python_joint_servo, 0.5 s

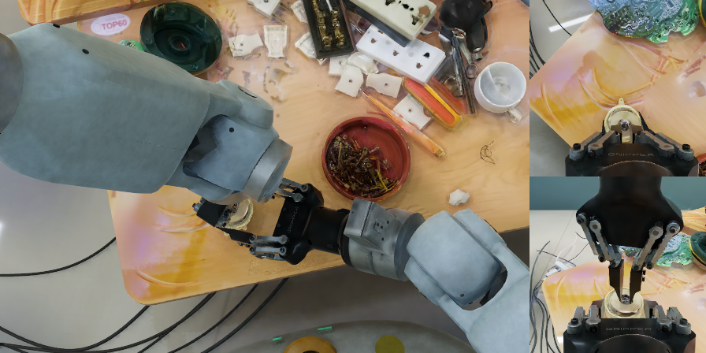R joints -75 72 6 97 -8 -10 -30, 336 48 24, 45 73 -52, 85 -53 0, 52. L joints -38 -83 115 -100 144 -26 -26, 336 45 40, 1 0 -100, 69 -72 0, 12. Camera 124 53 1061, 23 -5 -97, -22 -98 0
right.servo_j([-1.315, 1.256, 0.103, 1.689, -0.138, -0.166, -0.518])
right.gripper.move(0.052)
left.servo_j([-0.665, -1.456, 2.016, -1.739, 2.508, -0.450, -0.451])
left.gripper.move(0.012)

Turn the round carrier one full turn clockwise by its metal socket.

right.servo_j([-1.315, 1.255, 0.104, 1.688, -0.139, -0.168, -0.518])
right.gripper.move(0.040)
left.servo_j([-0.521, -1.293, 1.809, -1.729, 1.960, -0.814, -0.119])
left.gripper.move(0.000)
